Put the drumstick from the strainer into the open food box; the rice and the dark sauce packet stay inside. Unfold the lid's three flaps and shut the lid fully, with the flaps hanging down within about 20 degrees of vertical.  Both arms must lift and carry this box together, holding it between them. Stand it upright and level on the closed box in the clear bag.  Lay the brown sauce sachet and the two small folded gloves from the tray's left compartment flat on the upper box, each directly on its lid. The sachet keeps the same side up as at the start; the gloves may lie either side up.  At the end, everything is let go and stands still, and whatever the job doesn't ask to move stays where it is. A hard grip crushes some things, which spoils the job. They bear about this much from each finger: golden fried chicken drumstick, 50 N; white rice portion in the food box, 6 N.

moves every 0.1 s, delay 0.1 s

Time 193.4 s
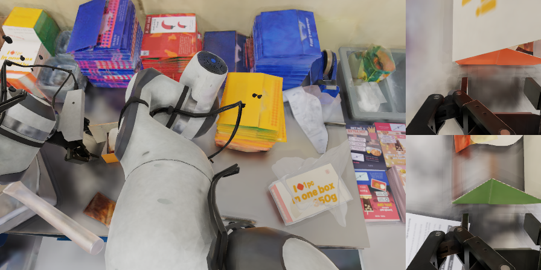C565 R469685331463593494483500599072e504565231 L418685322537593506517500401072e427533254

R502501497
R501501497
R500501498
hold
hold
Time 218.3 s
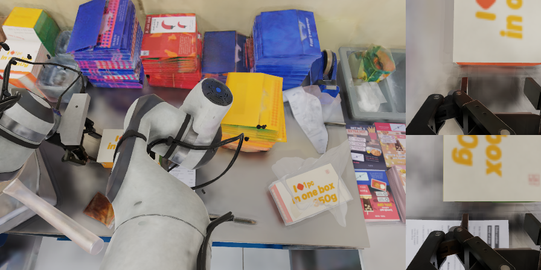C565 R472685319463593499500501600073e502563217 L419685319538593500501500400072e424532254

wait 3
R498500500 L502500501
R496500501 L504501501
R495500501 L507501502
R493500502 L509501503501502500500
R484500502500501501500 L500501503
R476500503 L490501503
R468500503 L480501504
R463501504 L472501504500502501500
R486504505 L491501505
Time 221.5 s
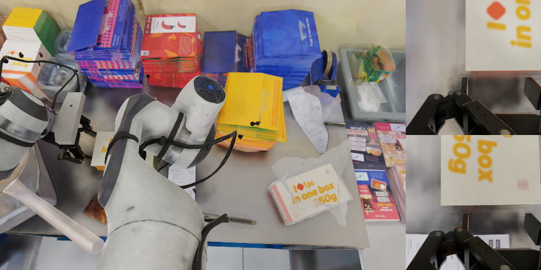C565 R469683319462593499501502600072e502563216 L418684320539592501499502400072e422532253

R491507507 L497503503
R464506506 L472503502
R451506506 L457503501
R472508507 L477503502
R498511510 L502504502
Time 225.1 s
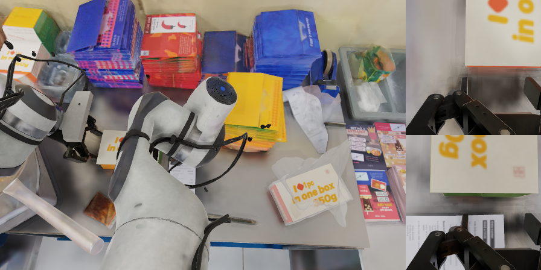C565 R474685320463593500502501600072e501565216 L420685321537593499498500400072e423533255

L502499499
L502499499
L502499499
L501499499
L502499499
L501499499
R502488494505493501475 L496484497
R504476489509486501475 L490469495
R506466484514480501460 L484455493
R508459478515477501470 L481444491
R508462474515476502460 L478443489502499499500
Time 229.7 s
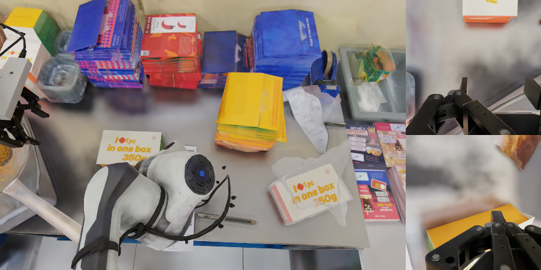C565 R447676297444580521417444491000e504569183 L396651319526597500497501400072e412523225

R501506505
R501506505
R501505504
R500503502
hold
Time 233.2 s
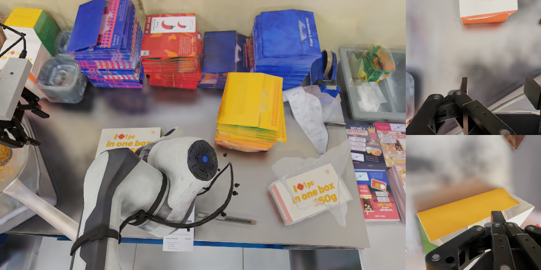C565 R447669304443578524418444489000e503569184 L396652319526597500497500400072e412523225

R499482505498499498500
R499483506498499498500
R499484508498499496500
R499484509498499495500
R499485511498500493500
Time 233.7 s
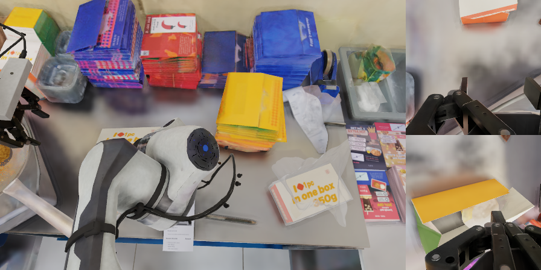C565 R447662307443579524418444489000e504566185 L396652319526597500497500400072e412523225

R499485512498500492500
R499486514498501492500
R498487516498501491500
R498492513498500493500
R498496511498500495500
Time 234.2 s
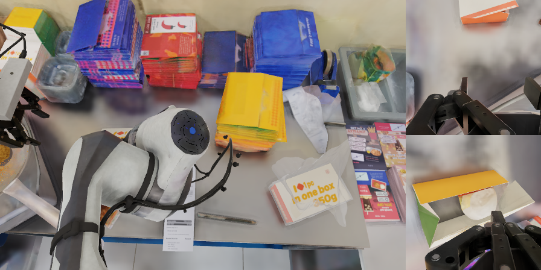C565 R447657310449583524414450491000e505565186 L396652319526597500497500400072e412523225

R499500508499499496500
R501501506499499497500
R500501505499499497500
R500501505499499497500
R499501505499499497500
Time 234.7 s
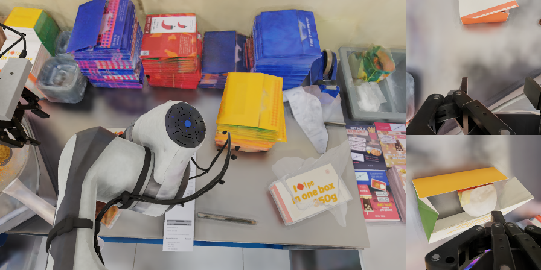C565 R447656311451584524413451491000e504565187 L396652319526597500497500400072e412523225

R499501504
R499501502
R499502499
R499502498
R499501497
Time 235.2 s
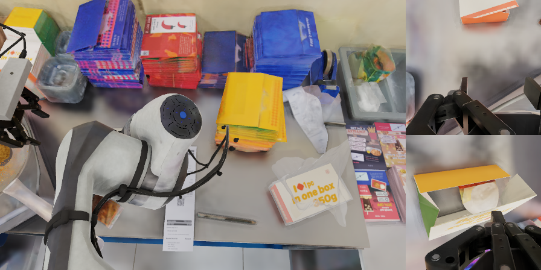C565 R447656313453585522412453491000e504565189 L396652319526597500497501400072e412523225

hold
hold
hold
hold
hold
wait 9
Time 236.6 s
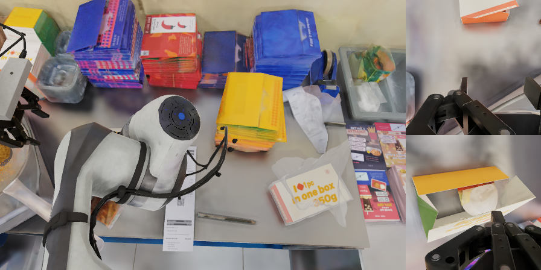C565 R446656312452585522412453491000e504564188 L396652319526597500497501400072e412523225

R502500500
R502498494
R501495488
R496499485503498501500
R492504483505496502500
R489510484507494503500
R487514487509492505500
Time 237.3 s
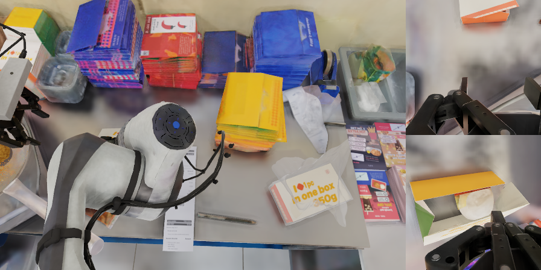C565 R445656308452585523412454488000e505564186 L396652319526597500497501400072e412523225

R489517493508494505500
R493519499507496504500
R497519506505498503500
R498519510504499502500
R500516512504499501500
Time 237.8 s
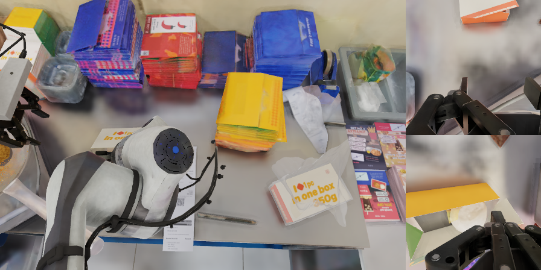C565 R441660304448582524414452481000e505565183 L396652319526597500497501400072e412523225

R500512513504499501500
R499508516504499501500
R497505519504500502500
R496503521504500501500
R495501522504500501500
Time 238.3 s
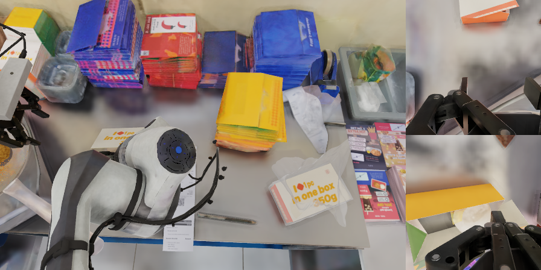C565 R442662305449582524414452481000e505565184 L396652319526597500497501400072e412523225

R494498523504499500500
R494496523504500498500
R495494523504500496500
R496494522503500495500
R496495522500501494500
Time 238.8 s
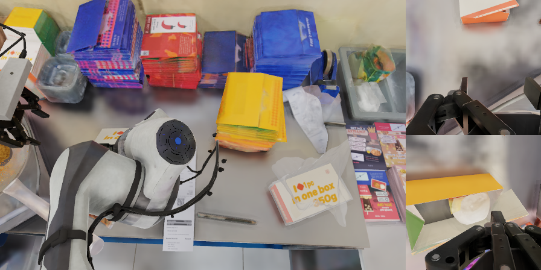C565 R442659309449582526414452481000e504565187 L396652319526597500497501400072e412523225

R496496522497501493500
R496497522492501493500
R496497522489501493500
R497497523486501493500
R497496522484500492500
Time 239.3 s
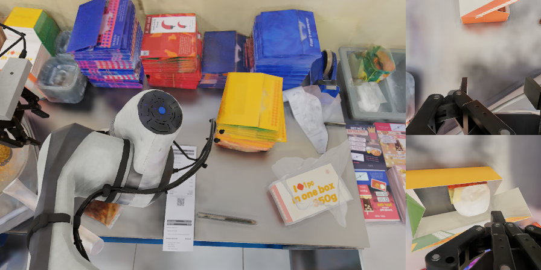C565 R441655313455587520411457486000e503564192 L396652319526597500497501400072e412523225

R496499517488500494500
R496501513493500497500
R496504507497499498500
R496507502
R496507500
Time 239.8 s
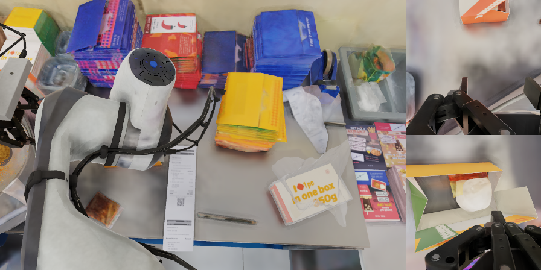C565 R442653318459590510409459492000e502564200 L396652319526597500497501400072e412523225

R496507500
R497506502
R499506505
R501505506
R501504506
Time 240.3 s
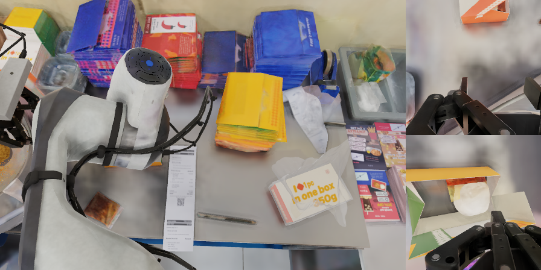C565 R441653317459591508409459491000e501565201 L396652319526597500497501400072e412523225

R500503503
hold
hold
R499498499
R500498499
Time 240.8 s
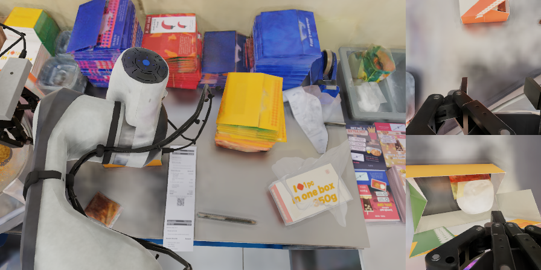C565 R441655318461592509408461491000e500567202 L396651319526597500497501400072e412523225

R500497499
R500497499
R500497499
R500498499
R500498498
R500499498
R500499498
R500499498
R500499498
R500499498
R503494493
R506489488
R508484484
R510481480
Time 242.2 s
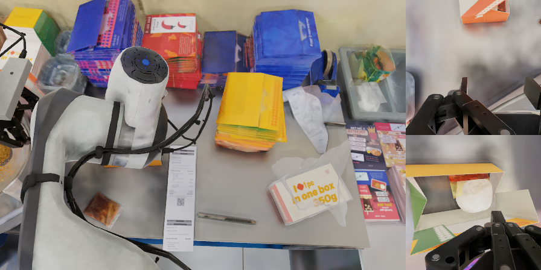C565 R441653318461591510408461490000e500567200 L396652319526597500497501400072e412523225

R520485483495508501500
R530490487491515501500
R539495491488520500500 L511505509503500492476
R544497493486522500500 L523510518506499485476
R545497493485523500500 L532514525508498479460
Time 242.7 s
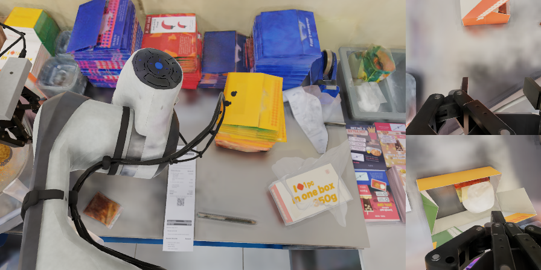C565 R448648314460591511409459507000e503564194 L397652320530595502497503400062e412523227

R545497492485523499500 L534518527508497477471
R544497491485523499500 L535518529507497476460
R543498491485523499500 L536517530508497475469
R541499491485523499500 L535512526505498483477
R539501491485523499500 L535507521503499490493
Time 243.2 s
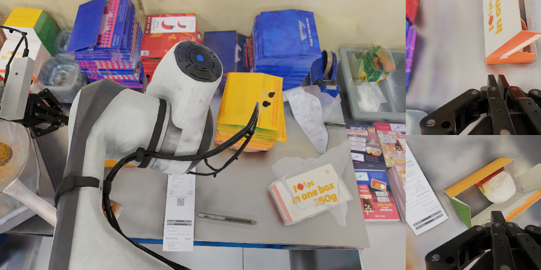C565 R462646314461592509418461541000e506560192 L411658329556582513503513401004e415526239

R534505494485523499514 L537502517501500495500
R530508496485523499505 L541497514501500496500
R525514499485523499518 L535496503
R521519503485523498507 L527498493
R516524508485523498527 L519502482500497499500
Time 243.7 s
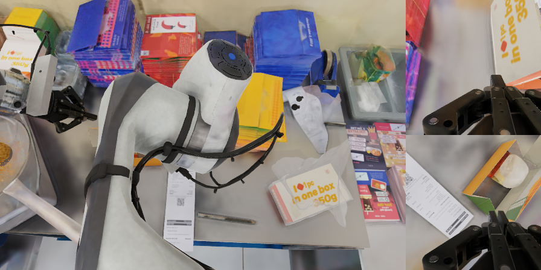C565 R472647313462592507437469571013e507558193 L424660333561578512501514401000e418528245

R511528511485523498515 L516504473500496499500
R507530514485523499527 L515507468500496499500
R502529516485523500514 L515508467502497499500
R498529518486524500527 L514512468502497499500
R496530518486524501514 L513516470502498499500
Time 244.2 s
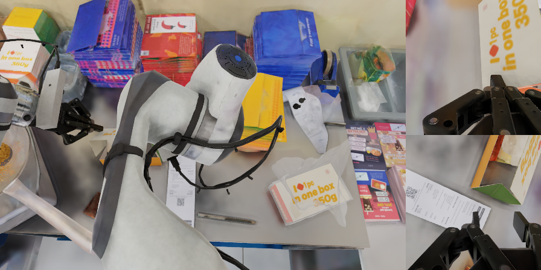C565 R478656316465594503463483591049e505559199 L427666326561579511503512401000e418527244

R493532517488522501523 L511516476502498499500
R492534515489520501510 L509515482
R490536513492514501509 L506515488
R490538511495510500500 L505516492
R489542511498506499500 L504512494
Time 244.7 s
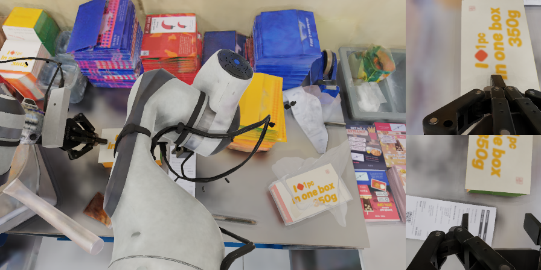C565 R477665319462593498487496599072e503561207 L428671320562578513503514401000e418527244

R488546510499505497500 L503509495
R488547510500504497500 L490502495
R488547510500504497500 L476495496
R491539511501503497500 L472493496
R494528512501502497500 L467495496498498504514
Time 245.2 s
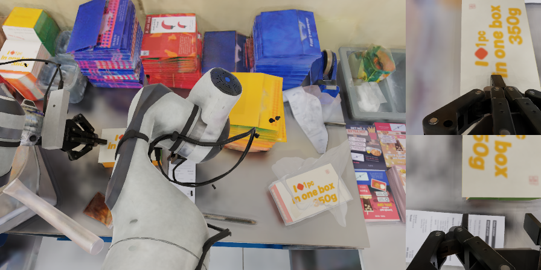C565 R473679318461592497494501600072e499568212 L427672320561578514504515401000e418528245

R495517512 L471498497496499505514
R495510511 L483510497492499509540
R495507510 L492519498490498512529
R495507509 L498525498490498513527
R496507509 L503521498492498510513
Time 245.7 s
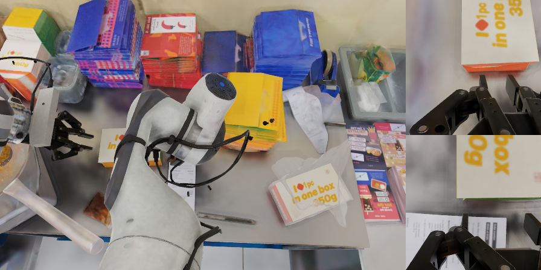C565 R473683319462593497495501600072e498571213 L417674320554583511504511401036e417528246

R497507508 L504519498493499509530
R498507506 L502516498494498508529
R499505504 L501514498494498508528
R500502501 L501512499494498507514
L501511499495499507500
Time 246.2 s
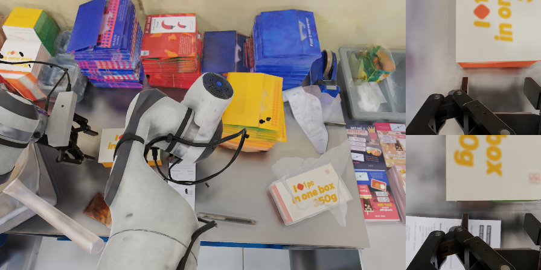C565 R472685321463593498496500600072e497573214 L419681319545589506503505400072e421530250

R500498499 L501510499495499506500
R500497498 L501510499495498506500
R500497498 L501509498496498506500
R500497498 L501506499497498505500
R500497498 L501503498497499504500
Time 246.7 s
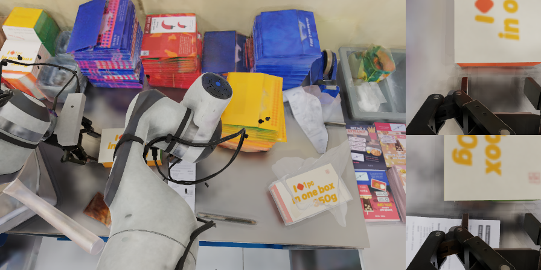C565 R472686322464593498496500600072e497574214 L419684320540592503503502400072e423532253

R500497498 L500501498498499503500
R500497498 L499500499498498502500
R500497498 L499499499
R500498498
R500498497
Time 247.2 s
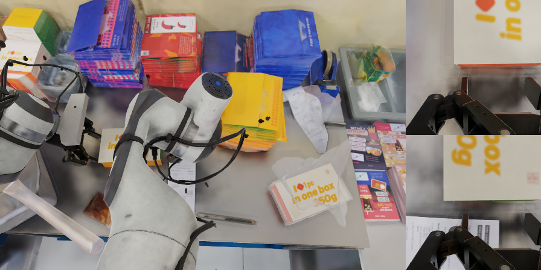C565 R472685322464593498496500600072e497574214 L419685320539592502504501400072e424532254

R500499497
R500499498
R501499498 L499499498
R501499498 L499499498
R501499498 L499499498
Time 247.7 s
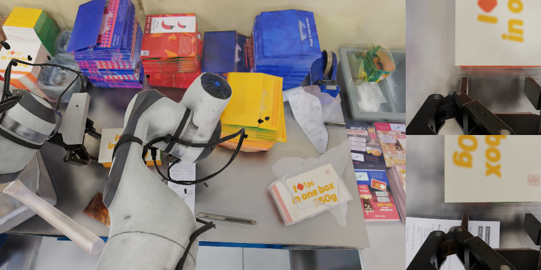C565 R472685322463593498496500600072e497574214 L419685320537593502505500400072e424532254

R501499498 L500499498
L501499498
L501499498
L501499498
L501499498
L501499498
L501499498
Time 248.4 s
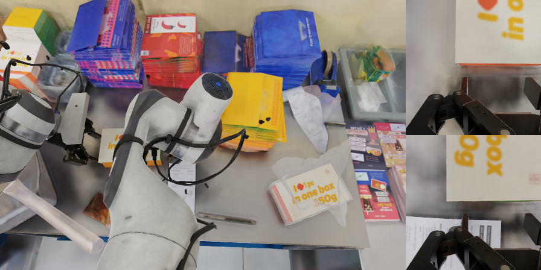C565 R472685321463593498496500600072e497573214 L419685320537593502505500400072e424532254

L501499498
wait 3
L501498500
L501498500
R498501501502500500500 L504498500502501500500
R495501501503499500500 L507498501504501500500
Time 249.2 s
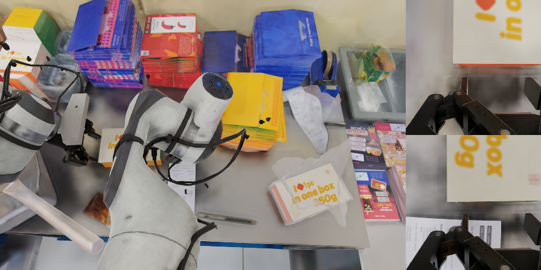C565 R472685321463593498496500600072e497573214 L419685319537593502505500400072e424532253

R492501500504499500500 L509498501505500500500
R489501500505499501500 L511498502506500500500
R490501500504499501500 L511499503506499500500
R492502500503499500500 L511500503504499500500
R487501499502499502500 L516499503503500499500
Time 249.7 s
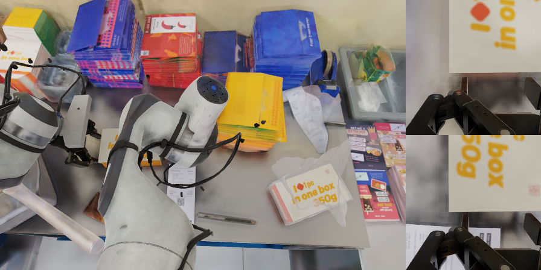C565 R469684321463593501495497600072e497573212 L421684318537593504504503400072e424531251

R480499497501499504500 L521498503502500497500
R474497496500499505500 L526497504502500495500
R466495494499498507500 L533496503501501494500
R466492495494498506500 L532493504496501494500
R467489496489498505500 L531490504491501494500
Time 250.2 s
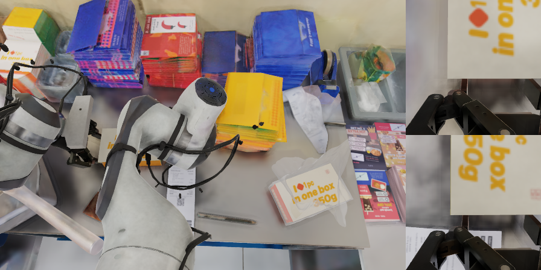C565 R468684321463593502495496600072e497573212 L422684318537593505504503400072e424531251

R467486497483498505500 L531488505484501493500
R468483499477498504500 L530485507480501492500
R468482501476498503500 L530486508479500492500
R467482502477498502500 L528490509479500493500
R466485501484498503500 L527497508484501495500
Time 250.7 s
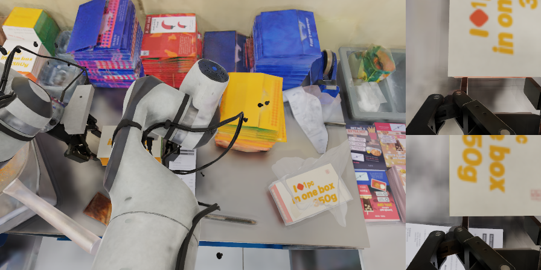C565 R469682321462591486496514599072e498573219 L423679318539592490505487401072e424531251

R465487500489498503500 L526503506489501495500
R466489497494499503500 L526505504492501496500
R466489495495499502500 L526505501494501496500
R479493497496499500500 L516505501495501497500
R491497500497499498500 L506506502496500499500
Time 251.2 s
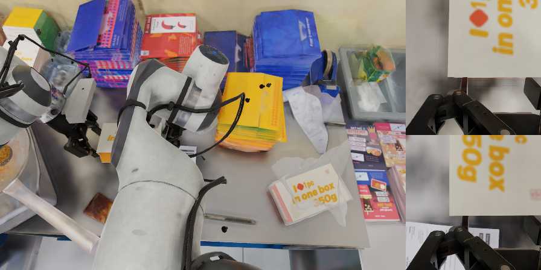C565 R468681322461590478495522597072e499573227 L423679320539591483505479402072e425533255

R492497500497499498500 L506505502496500499500
R501498502497499498500 L497506502496500499500
R509499503497499497500 L489506502497500499500
R510499504498499497500 L488506503497500499500
R510499503497499497500 L489506504
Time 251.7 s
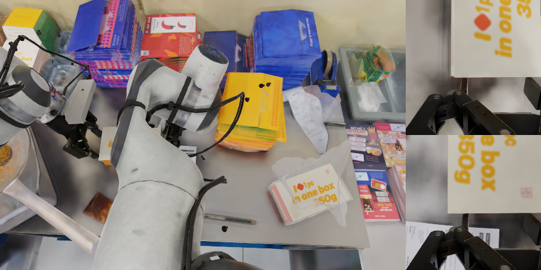C565 R469681322462590478495522597072e499573227 L422679319539590482505478403072e425533255

R509499502497499497500 L492506505
R507500501497499497500 L494507506
R506500500498498497500 L495507506
R508497500503499501500 L494509505503501500500
R511495500509499504500 L494511504507501501500
